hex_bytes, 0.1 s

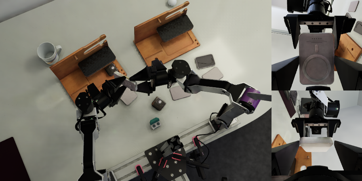R -12 1155 327, -98 -2 -21, -2 -98 20, 81. L -47 1158 331, 74 12 67, 2 98 -21, 66. Camera 1407, 0 97 25, 100 0 0

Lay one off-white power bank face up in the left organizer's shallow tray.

7F97FF7E67FA7F68010E57F780E80C800800800B80
